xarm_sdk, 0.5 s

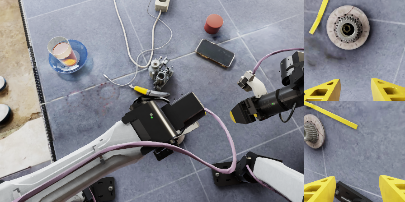R 170 -246 111, -1 47 -88, 25 -86 -45, 49. L 123 -2 138, 3 -13 -99, -92 -39 2, 35. Camera 59 34 694, 30 -4 -95, -12 -99 0
right.set_servo_cartesian([170.2, -246.2, 111.3, -152.9, -6.5, 13.1])
right.set_gripper_position(443)
left.set_servo_cartesian([122.9, -1.9, 138.2, 178.6, -7.2, -66.6])
left.set_gripper_position(311)

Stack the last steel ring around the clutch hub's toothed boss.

right.set_servo_cartesian([170.3, -246.3, 111.3, -153.0, -6.5, 13.2])
right.set_gripper_position(437)
left.set_servo_cartesian([128.6, 3.8, 145.7, 180.3, -8.2, -66.8])
left.set_gripper_position(308)
